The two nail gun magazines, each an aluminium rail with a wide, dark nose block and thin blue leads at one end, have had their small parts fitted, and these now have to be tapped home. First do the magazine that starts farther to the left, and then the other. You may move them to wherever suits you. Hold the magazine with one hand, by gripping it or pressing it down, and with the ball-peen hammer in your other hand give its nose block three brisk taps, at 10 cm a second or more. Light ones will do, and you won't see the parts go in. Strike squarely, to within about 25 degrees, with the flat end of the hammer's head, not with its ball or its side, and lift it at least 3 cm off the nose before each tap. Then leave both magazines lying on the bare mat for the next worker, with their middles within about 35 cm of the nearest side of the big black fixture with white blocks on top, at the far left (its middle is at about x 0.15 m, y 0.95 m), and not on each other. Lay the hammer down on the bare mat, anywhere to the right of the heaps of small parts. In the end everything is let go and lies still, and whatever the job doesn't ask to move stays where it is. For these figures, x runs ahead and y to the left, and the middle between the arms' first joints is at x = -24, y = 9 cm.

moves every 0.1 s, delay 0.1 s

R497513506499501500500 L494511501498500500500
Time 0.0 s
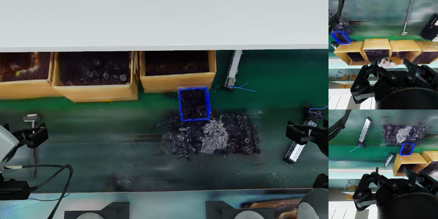C578 R591667274500588548400501498088e578623125 L411663273499587550400499499088e427624123

R495526513499503500500 L487523503497499500500
R493534519499504500495 L483530505496499500495
R493532519499504501495 L484528505497500500495
R493529516498503501494 L484526503497500500493
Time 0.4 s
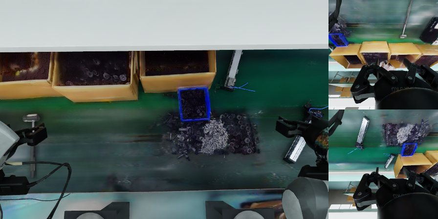C578 R589679280502589546400501503082e578618131 L406674274499589545400499498083e428621127

R493530517498503500500 L483527504497499500500
R492531517499504500495 L484528505497499500495
R493530517499504501500 L484527505497499500500
R494530516499503501495 L483527504497500500495
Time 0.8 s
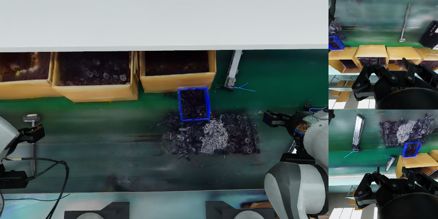C578 R586691286504590544400500508076e577609143 L399685275499591541400500497077e427615133

R494530517498503500500 L483527503496500501500
R493531517498504500500 L484527504496499500495
R493531518498504500500 L484527505497499500500
R495529519499503500495 L484527505497500500495
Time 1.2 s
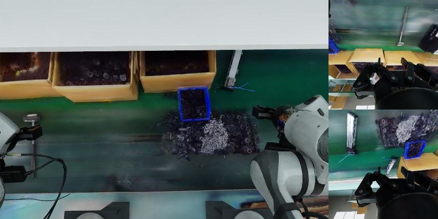C578 R583704293505591541401500513075e576601159 L393696276499593536400500496071e425609142

R494529519499503500495 L484528504497500500500
R495529520499504500495 L484527504497499500495
R495528521498504500500 L483526504497499500500
R496527524498503500500 L484527504496499501495
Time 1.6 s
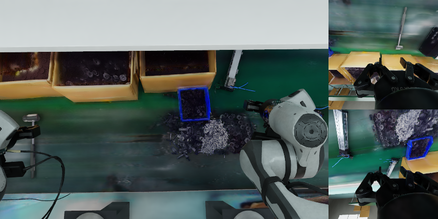C578 R580716300507592538402500518069e575597178 L386708277499595531400500495066e423603154

R496526525499503500500 L484527505496500500500
R496525526499503500500 L484527506497500500495
R496525526499503500500 L484526505497499500500
R497523528499503500500 L485527505497499500495
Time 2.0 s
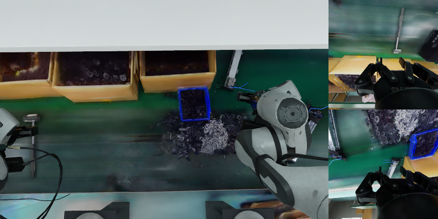C578 R578727310508593536402500522069e577597198 L380719278498597526400500494060e419599168

R497522529499503500500 L485527505496500500500
R498521529 L484527505497500499495
R498520530499502500500 L484527505497499499500
R499519530499503500500 L485527505497499500495
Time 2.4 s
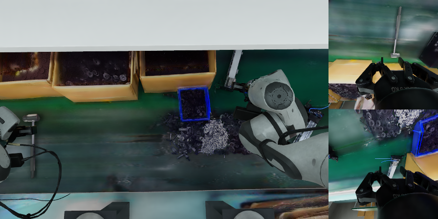C578 R577736321509594534403500525069e583602215 L374731279499598521400500493054e416597184

R498519531498503500500 L484527505496500500500
R499511520 L491516505
R500510517 L491514504499500500500
R500509516 L492514502499499500500
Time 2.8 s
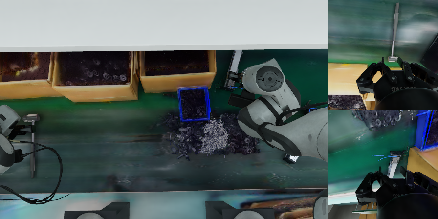C578 R577741330509594532404500528069e586607226 L369738281499599517400500492051e415598198

R499512520500501500500 L489518501
R499508513 L494510504499500500500
R500505508499501500500 L496507503499500500494
R499505507 L495507501498500500494
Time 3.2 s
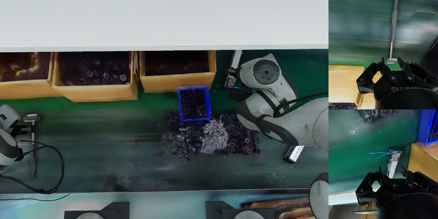C578 R576744336510594532404500529069e587610232 L366743281499599515400500492050e416599206

R499507510 L494510501
R499506509 L496507503
R500504507500501500500 L497506501
R500503507 L496506501499500500500
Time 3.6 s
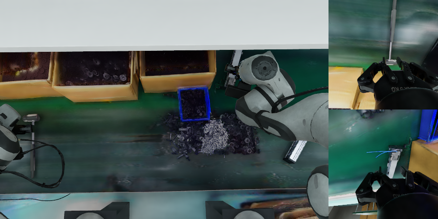C578 R576746339509594532404500530069e588612234 L365747281499599513400500492045e417601211

R499505507 L496507501
R500505507 L496506502
R500503504 L498503501
R500501502
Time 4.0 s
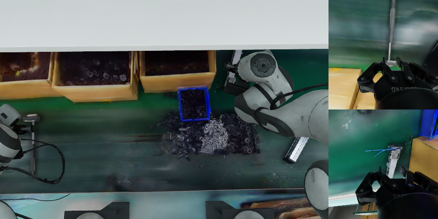C578 R576748342509594532405500530069e588614236 L364749281499599512400500492045e417602214

hold
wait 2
R498512504499501500500 L499514502497500499500
R496524509 L498528504495500499500
R494531513500502500500 L496537507493501500500
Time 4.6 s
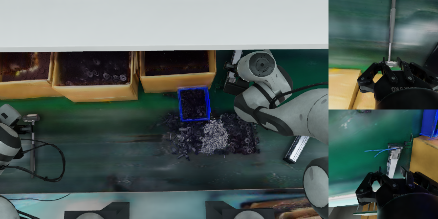C578 R575752343510595530405500531069e587616239 L363754281500600508400501492045e417605219

R495529513 L497535508494501500500
R499518508501501499486 L498521504497501500485
R501512505500500500486 L498512501500500499485
R502504503500500500460 L500503501501500500460
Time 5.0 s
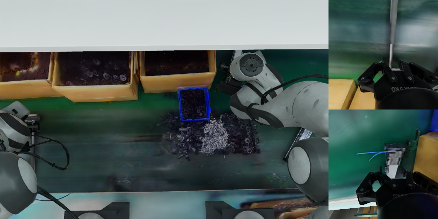C578 R574761346511595530405500533061e585622246 L363764283500600503400500493038e417611231

R500501502500500500460 L500501500500500500467
R498500501500500500460 L500500500500500500470
R499500500500500500460 L500500499500500500477
R500500500500500500463 L499500499500500500486
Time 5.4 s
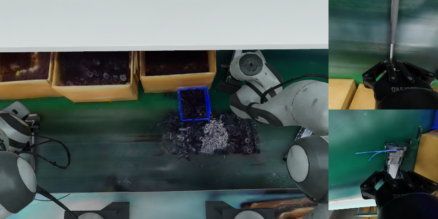C578 R574761347511595531405500532033e585623247 L363765283500600504400500492011e416611232

R501500499500500500467 L500500500500500500489
R501500499500500500467 L500500500500500500489
R501500499500500500467 L500500500500500500489
R504488494 L505487496
R507475489 L510473492
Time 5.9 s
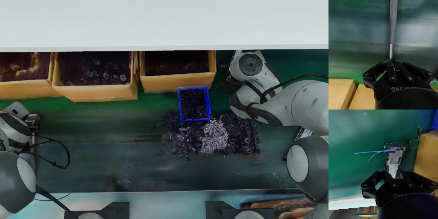C578 R574761346511595530405501533033e586621244 L363764283500600503400500493011e417609228

R507464487 L514461490
R503464488 L513461490
R499482493 L505479493
R498494498 L501493498
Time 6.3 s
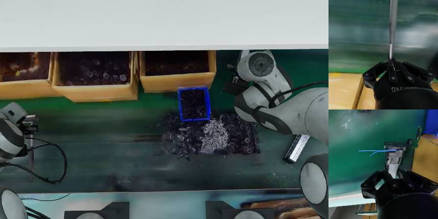C578 R578749341511595530406501533033e587615238 L368751279501600504400501493011e418603217

R497500502 L498501501
R497498503 L499500503
R497496504 L500498504
R497497503
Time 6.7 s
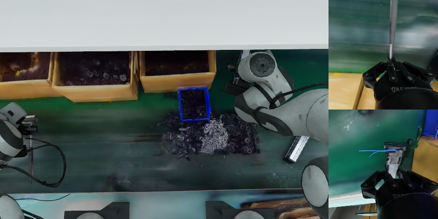C578 R577749341511595530405501533033e587614237 L367751280500600503400500493011e418602216

R498498502
hold
hold
R502499494500494500490 L515498501500496500490
R504499487500489500490 L530497501500492500490
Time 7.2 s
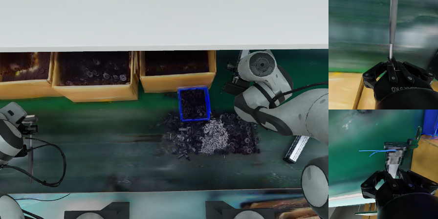C578 R577749341511595531405501531033e587614237 L368751280500600503400500491011e419602215

R506499483501488501490 L537497501500491501490
R505499483501487501490 L532497499500491501490
R503499485501487501490 L531497499500490501490
R504499485500488500490 L533497500500491500490
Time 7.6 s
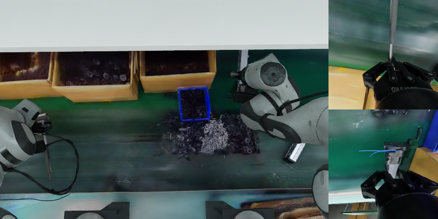C578 R579749335504594533401500510033e591612233 L384750281500600503403500476011e420600209

R504498484500488500490 L533498499500491500490
R502497484500487500490 L532498499500490501490
R503497484500487501490 L533497499500490501490
R505497483500488501490 L534498498500490501490
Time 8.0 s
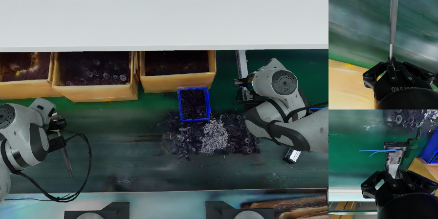C578 R581748328498595533400501491033e596610228 L398749281499600503407500462011e421599205

R504497483500487501490 L533499496500490500490
R503496483500488500490 L533499496500491500490
R503495482500488500490 L533499495500491500490
R504494482500487500490 L533499493500490501490
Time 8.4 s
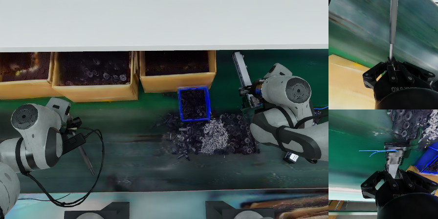C578 R583747322493595532403501475033e601609223 L410749280499600503413500451011e421598202

R504494481500488501490 L533500493500490501490
R505493481500488500490 L533500492500490501490
R503492481500487500490 L532501491500490500490
R503492482499488500490 L532501490501491500490
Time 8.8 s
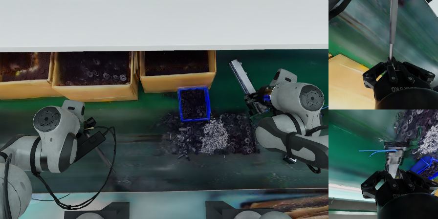C578 R586745314487595529411501455033e607607215 L426749277498600502422500437011e423597200

R503492482499488500490 L532501488501490500490
R501492481499487501490 L532502487500490501490
R501492481500488501490 L532501487500491501490
R501491482500488501490 L530502487500490500490
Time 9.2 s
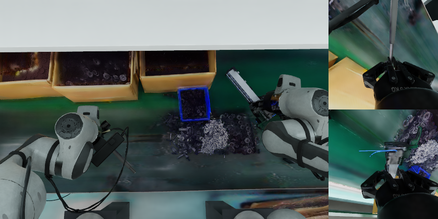C578 R588742307483595525419501441033e612606206 L438749273498600502431500428011e425597198

R498491482500487500490 L530502484500490500490
R497491482499487500490 L530503483500491500490
R496491482500487500490 L530503483500490500490
R493491482500487501490 L529504482500490500490
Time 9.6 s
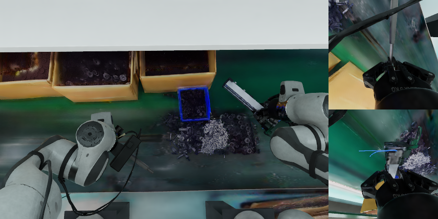C578 R588739298479596520434501425033e618607195 L452750267497600502444500417011e428597197

R492492483500488500490 L528504482500491500490
R487493483500488500490 L529505481500491500490
R480492484500488500490 L528506480500490500490
R477493484500488501490 L527506479500491500490
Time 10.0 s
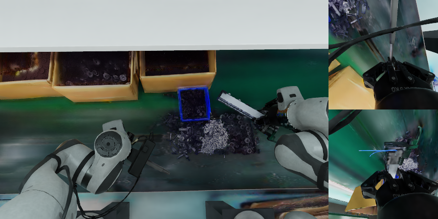C578 R582737290476596515449500414033e623609188 L464752259497600501456500410011e431597196

R474495488500490501490 L526506478500491500490
R469496492500492501490 L525506478500491500490
R465497494500493500490 L526507478500491501490
R465499497500496500490 L522515481500493500490
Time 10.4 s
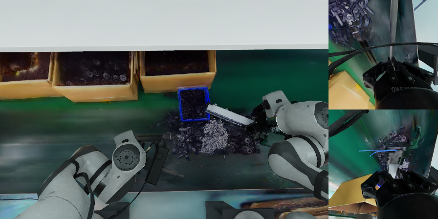C578 R570736285474596510461499408033e624609188 L475754250497600501468500405011e436598198

R466501500501497500490 L517522485500494500490
R465501502 L514526487500494500490
R464501502501499501490e493497521 L510518493
R465501502501499501490e493498522 L504509499
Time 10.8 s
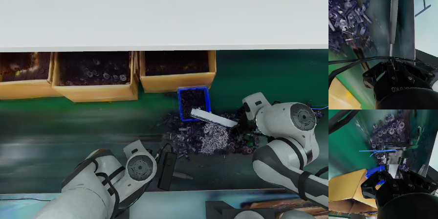C578 R557737284474596510465500406033e620608195 L481763245497600500475500403011e443600204

R465502503501499502490 L498505501
R466502504501499501490 L498504499500500500535
R465502504500498501490 L500503499500500500535
R465501503 L500501499500500500533
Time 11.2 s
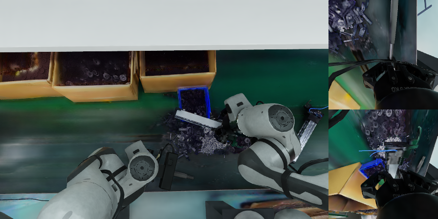C578 R542738283472596509468500405033e614606203 L481764246497600501475500403021e445601207

R465501504500499501490 L500501499500500501524
R464502503 L499501499500500501516
R464502502501499501490 L499501499500500501507
R465502503 L498487502
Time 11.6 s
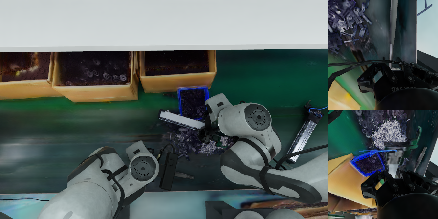C578 R528739283472595509470500405033e605605211 L481764246496600501475500403046e443600204

R465502503501499501490 L497473505
R465502503 L495464506
R464502503500499501490 L487471506499504500500
R465502504500498501490 L481479509499507499500
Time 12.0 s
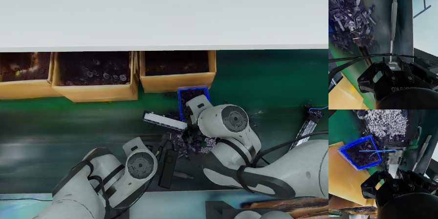C578 R514740283471595509472500404033e595604218 L479752248496600501473500404046e435597195

R465502503 L477481512499506499500
R465502503501499501490 L474484511500508500500
R464503502 L471490510499510500500
R465503503501499501490 L469494512499510499500
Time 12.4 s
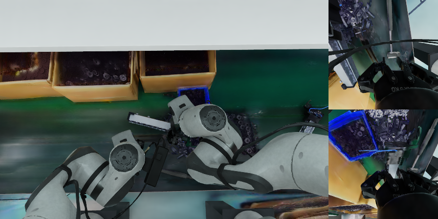C578 R499741283470595508474500403033e586606224 L469746253497600501461499408046e427596187

R465503503 L469493513499510499507
R465504504500499501490 L470491512500510500507
R465505503 L470492512500510500505
R465505503 L469492512500510499500
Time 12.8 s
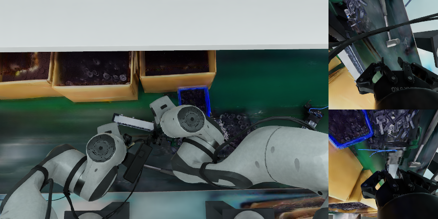C578 R487742283469595508476500403033e579608229 L458743258498600500450499414053e422596184

R465506503500499500490 L469492512499511499500
R465506503 L470492511499510500500
R465507504 L471492512499510500505
R466507505 L470492513499510500505
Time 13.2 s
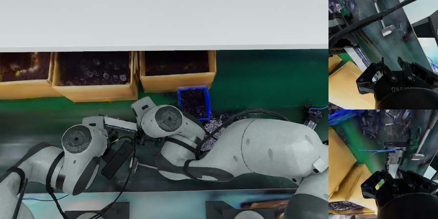C578 R471744283469595507477500403033e570613235 L444740263499600499435499424053e418597180

R465507503 L469492513499510499505
R465508503 L470491512499510499500
R466509505 L470492512500510499500
R467510504500499500490 L470492512500510500500
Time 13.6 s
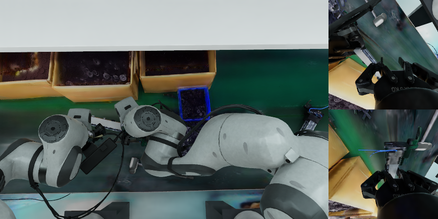C578 R457747283469595507477500403033e561619240 L431737269501600499425500434058e415597179

R475520503 L469492512499510500505
R484528503e476518508 L471492512499511500505
R488531502e476518507 L472493512499510500500
R490517501 L483497507499505500500
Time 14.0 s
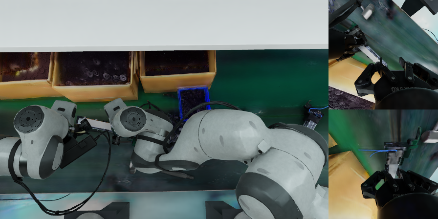C578 R449757283469595506478499402033e554626244 L419733273501600498416500446063e414597179

R496506502 L487498506499504500500
R502502503 L487497506499505500500
R501504500 L485497506499505500500
R498504498 L489497505500504500500
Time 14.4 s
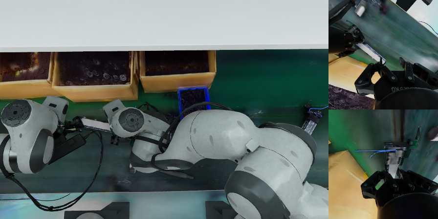C578 R449759284469595506478500402033e551628244 L413732276501600497412500452063e413597181

R498504499 L492499504500503500500
R499503501 L492499503
R499502501 L492499503499502500500
R499502500 L493498503
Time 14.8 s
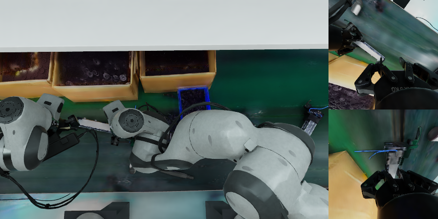C578 R449760284469595507478500402033e550629245 L410731277501600497411500455063e413597182

R499503500 L493499503499502500500
R499503500 L495499502
R499501500501500501532 L498500501
R498500500501500501532
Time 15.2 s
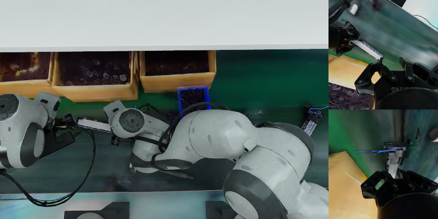C578 R449760284469595507478500402033e550629245 L408731278501600497410500457063e413597182

R499500500500501500532
R502502499500501499524
R500502499500500500516
R499501499500500500507
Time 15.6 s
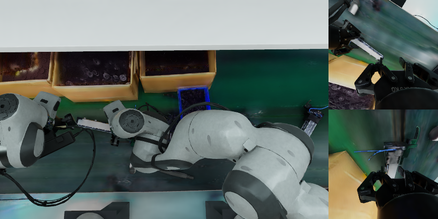C578 R448760284468595507478500402065e550629244 L408731278501600497410500457063e413597182

hold
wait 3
R505486499 L502501500501505499500
R510472498 L504501501502510499500
R514464497 L504501502502510498500
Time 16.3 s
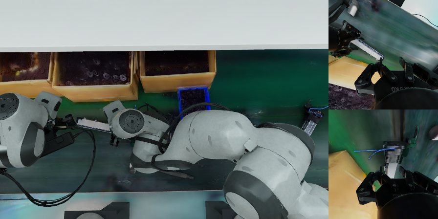C578 R449756284468594507478500403065e553626243 L409731278502600497407500464063e413597183

R520471494500496499500 L504500501502510498500
R524478493499493498500 L505500501502510498500
R527481496499494498500 L505500501502509499500
R530487496500491497500 L505501501501509499500
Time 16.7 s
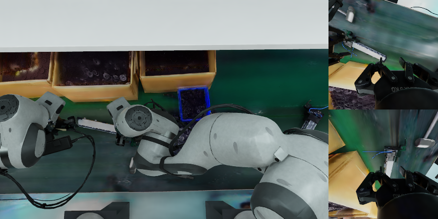C578 R458745284470595506484501401065e562618239 L410731279503600499403503477063e412597183

R532496493500487496500 L504500501502510499500
R532500495500489497500 L504500501502509498500
R533498498500489497500 L505501501502510498500
R534498494500487496500 L506501501502511498500
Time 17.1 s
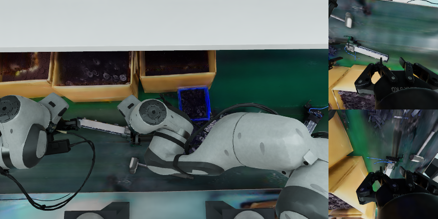C578 R471744283474597502502502400065e571614237 L412732279505600500400505492063e411598183

R532498495500489496500 L505500502502509499500
R532498497500489497500 L504500501501509499500
R533499494500487496500 L505500501501510498500
R532498495500488496500e511490486 L505500501502509498500
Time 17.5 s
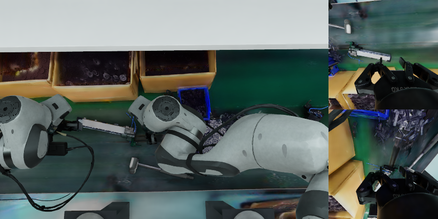C578 R485744281480598498520502402065e578611234 L414732280506600501400506507063e410598183

R532498496501489497500e510490484 L504500501502509498500
R533499495500489497500 L505501501502510499500
R535499496500490497500 L505500501502509499500
R535499497500490497500 L505500502502509498500
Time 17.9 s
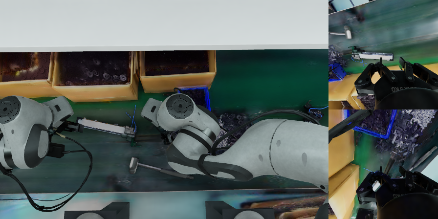C578 R499743281485599496535502407065e583608228 L416732281508600503403507521063e409598184

R534499495500490497500 L504501501501510498500
R534499496500491497500 L505501501501510498500
R534500497500493499500 L505500502502510499500
R535500497500493499500 L504500501502510499500
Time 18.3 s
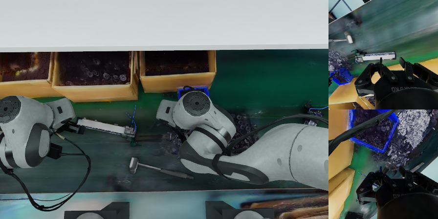C578 R512743281489599495547501412065e589606223 L417732282510599503407509536063e408598184

R534500496500493499500 L504501501502509498500
R533500497499495499500e507494483 L506501501501509498500
R534500497499495499500e508494484 L506501502502510498500
R534500497500495499500 L505501502502510499500
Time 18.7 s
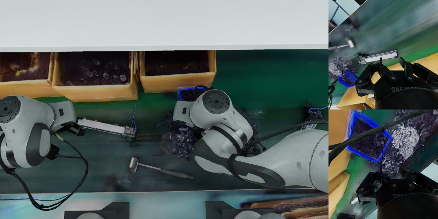C578 R527743281491599494555500416065e594604218 L419733282513599503414510549063e408598185

R533500497500497500500 L504502501502509499500
R535501497499497500500 L505502501501510499500
R533500497 L506502501501509498500
R532500498499498501500 L506502501501509498500
